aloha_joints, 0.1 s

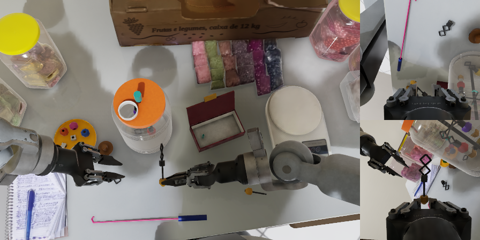R joints -51 34 -35 114 88 -20 -21, 247 60 115, 6 97 -23, 45 -24 -86, 17. L joints 97 17 -31 -121 118 -13 -46, 279 162 168, -10 -65 -75, 97 11 -23, 30. Camera 100 53 980, 32 -6 -95, -17 -99 0
[1.690, 0.303, -0.545, -2.110, 2.055, -0.221, -0.795, 0.30, -0.886, 0.591, -0.616, 1.989, 1.529, -0.357, -0.367, 0.16]

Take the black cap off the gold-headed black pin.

[1.810, 0.268, -0.615, -2.045, 2.055, -0.053, -0.868, 0.30, -0.865, 0.585, -0.641, 1.986, 1.139, -0.170, -0.471, 0.02]
